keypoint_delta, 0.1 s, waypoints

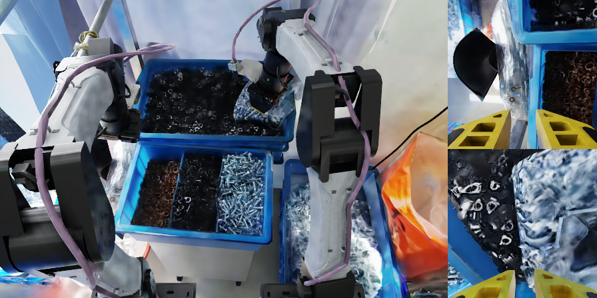R 99 592 521, -9 99 9, 59 -1 81, 14. L -224 565 407, -15 96 22, 99 16 -5, 19. Camera 710, 0 83 55, 100 0 0

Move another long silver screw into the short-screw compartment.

R515496525490498497488502487 L502500500492500500501500499
